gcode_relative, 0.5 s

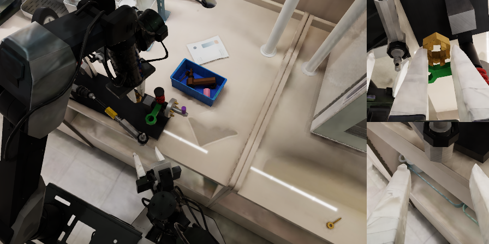R 268 186 33, 61 76 -22, 73 -65 -23, 47. L 369 254 143, -4 -2 -100, 96 -28 -3, 22. Camera 145 13 695, 35 17 -92, 44 -90 0

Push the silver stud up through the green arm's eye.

T1 G91 G1 X0.0 Y0.0 Z0.0 A0.0 B0.0 C0.0 S47.8
T2 G91 G1 X-12.1 Y-28.7 Z9.8 A1.9 B-0.8 C33.7 S0.0
